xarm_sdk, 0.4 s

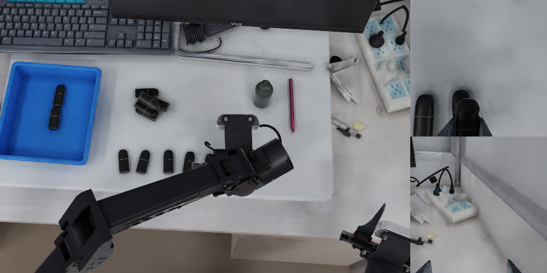R 233 -374 112, 94 -31 -11, -30 -95 11, 57. L 329 -67 53, 47 4 -88, 9 -100 0, 19. Camera -1 -39 1110, 33 3 -94, 10 -99 0
right.set_servo_cartesian([233.0, -374.4, 111.7, 136.0, -81.0, 26.0])
right.set_gripper_position(554)
left.set_servo_cartesian([329.3, -67.5, 53.2, -179.8, -28.1, 4.9])
left.set_gripper_position(188)

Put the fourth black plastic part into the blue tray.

right.set_servo_cartesian([233.1, -374.5, 111.5, 136.3, -81.0, 25.7])
right.set_gripper_position(542)
left.set_servo_cartesian([331.6, -15.6, 72.8, -179.8, -27.6, 3.8])
left.set_gripper_position(72)
